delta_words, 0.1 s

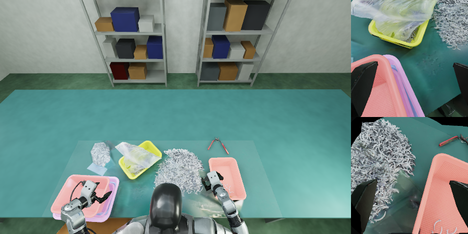R 199 925 341, -21 54 82, 93 -15 33, 82. L -366 827 241, 41 59 69, 87 -2 -50, 82. Camera 1082, 0 75 66, 100 0 0

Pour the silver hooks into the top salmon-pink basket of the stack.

R left 5 down 9 away 5 tipnear 1 cw 4 tipright 1
